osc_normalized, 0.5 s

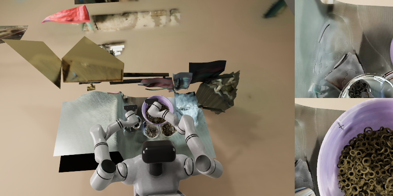R 385 -29 91, 11 1 -99, 5 -100 0, 27. L 357 123 97, 17 0 -98, 0 -100 0, 4. Camera 12 29 1360, 40 -1 -92, -6 -100 -1

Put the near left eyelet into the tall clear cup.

[0.012, 0.004, -0.190, 0.000, 0.000, 0.000, 0.12, 0.005, 0.001, -0.009, 0.010, -0.010, 0.012, 0.34]
